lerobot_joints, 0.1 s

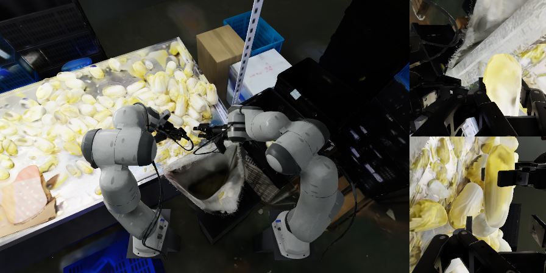R joints 42 24 -7 -125 125 128 -60, 476 127 145, 20 92 -33, 7 32 95, 72. L joints -40 12 38 -137 -61 115 54, 438 190 125, -15 -70 -70, 14 68 -72, 41. Camera -174 44 1228, 50 3 -87, 1 -100 -3
{"right_j1.pos": 42.2, "right_j2.pos": 24.1, "right_j3.pos": -6.7, "right_j4.pos": -124.6, "right_j5.pos": 124.6, "right_j6.pos": 128.5, "right_j7.pos": -60.2, "right_grip.pos": 83, "left_j1.pos": -39.8, "left_j2.pos": 11.6, "left_j3.pos": 37.6, "left_j4.pos": -136.6, "left_j5.pos": -61.0, "left_j6.pos": 115.4, "left_j7.pos": 54.3, "left_grip.pos": 47}

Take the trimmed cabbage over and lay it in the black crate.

{"right_j1.pos": 42.9, "right_j2.pos": 25.1, "right_j3.pos": -6.3, "right_j4.pos": -123.3, "right_j5.pos": 125.3, "right_j6.pos": 129.3, "right_j7.pos": -60.2, "right_grip.pos": 83, "left_j1.pos": -40.3, "left_j2.pos": 10.6, "left_j3.pos": 37.4, "left_j4.pos": -137.1, "left_j5.pos": -61.0, "left_j6.pos": 116.2, "left_j7.pos": 53.4, "left_grip.pos": 1}
